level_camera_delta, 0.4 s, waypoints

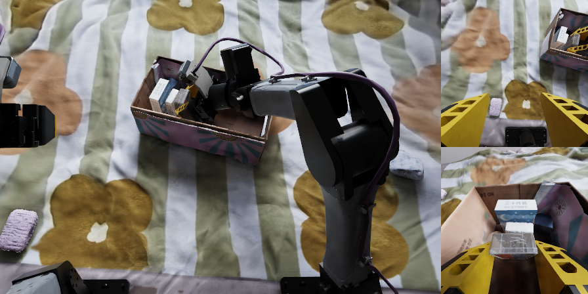R -69 618 434, -84 51 20, 27 6 96, 53. L -314 442 257, 0 88 47, 100 -1 2, 74. Camera 704, 3 89 45, 100 -3 0

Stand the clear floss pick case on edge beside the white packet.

R498501510502502498496 L500500500500500500499
